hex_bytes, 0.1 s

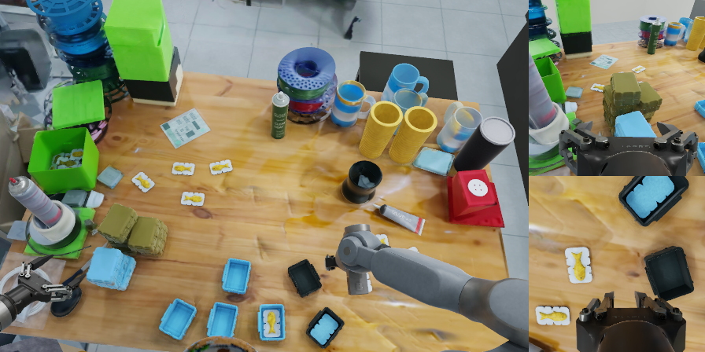R 227 1165 345, -1 98 18, -100 0 -7, 33. L -469 1010 299, 38 59 71, 89 -2 -46, 103. Camera 1233, 2 88 48, 100 -2 0

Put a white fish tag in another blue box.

85370E8007F27FB7D4AA7800800800800800800000
